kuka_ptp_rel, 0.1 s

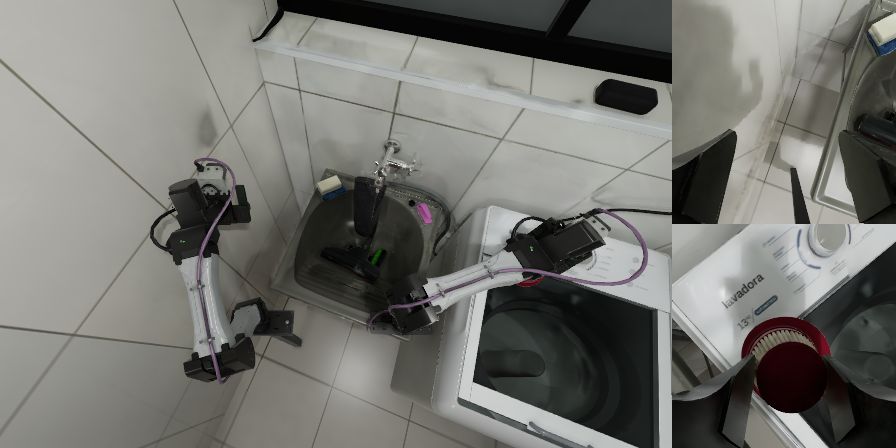R joints -70 73 80 -42 -9 -7, 138 -557 289, 41 -71 -57, -86 -51 2, 58. L joints 17 57 74 -51 14 10, 273 273 302, 84 -1 -55, -1 -100 -1, 87. Camera -128 -37 970, 46 2 -89, 1 -100 -2

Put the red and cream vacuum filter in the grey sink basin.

R: PTP_REL {A1 1.93, A2 -1.07, A3 -0.63, A4 -0.41, A5 -0.29, A6 -0.21}
R: GRIP(29.5)
